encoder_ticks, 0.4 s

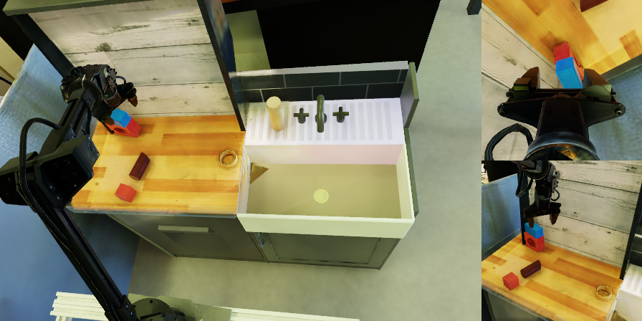R joints 21 32 -10 17 49 -41, 412 190 126, 22 28 -93, -80 60 0, 54. Camera 11 -251 700, 44 24 -87, 15 -97 -19
2290,2412,1939,2236,2605,1586,54

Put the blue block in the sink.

2312,2435,1917,2245,2584,1600,55
